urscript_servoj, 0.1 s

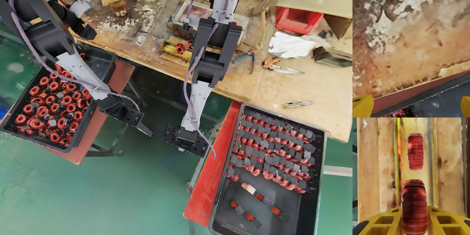R joints 8 123 111 -77 -26 -82, 406 -39 114, -5 44 -90, 100 1 -5, 18. L joints 54 107 86 -52 22 74, 290 469 114, 46 0 -89, -35 -92 -17, 82. Camera -77 -168 654, 23 12 -96, 41 -91 -1
servoj([0.1387, 2.1506, 1.9299, -1.3366, -0.4481, -1.4290]) # right
rq_move(206) # right
servoj([0.9442, 1.8674, 1.4947, -0.9151, 0.3858, 1.2899]) # left
rq_move(31) # left

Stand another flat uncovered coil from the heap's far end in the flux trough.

servoj([0.1212, 2.1323, 1.8534, -1.2744, -0.4258, -1.4521]) # right
rq_move(255) # right
servoj([1.0765, 1.9518, 1.5755, -1.0204, 0.1410, 1.1842]) # left
